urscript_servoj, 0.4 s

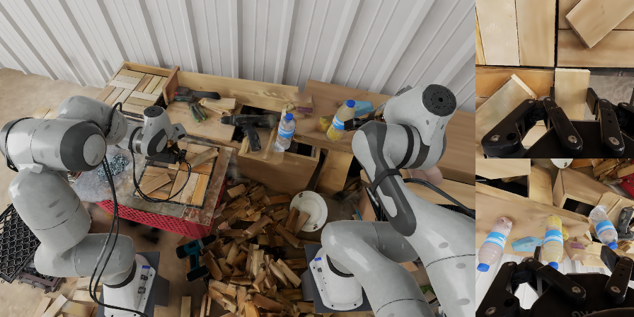R joints -5 -63 -6 -161 -2 126 -6, 348 -441 398, 47 0 -88, 1 100 0, 87. L joints -1 18 -14 -138 9 155 -7, 473 250 37, -1 0 -100, 24 97 -1, 48. Camera -173 -32 1104, 52 -1 -86, -4 -100 -2
servoj([-0.0848, -1.1050, -0.1027, -2.8091, -0.0331, 2.1937, -0.1081]) # right
rq_move(0) # right
servoj([-0.0167, 0.3161, -0.2362, -2.4159, 0.1532, 2.7081, -0.1185]) # left
rq_move(115) # left

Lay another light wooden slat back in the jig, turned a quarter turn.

servoj([-0.0313, 0.3237, -0.2218, -2.4207, 0.1736, 2.7280, -0.1442]) # left
rq_move(71) # left
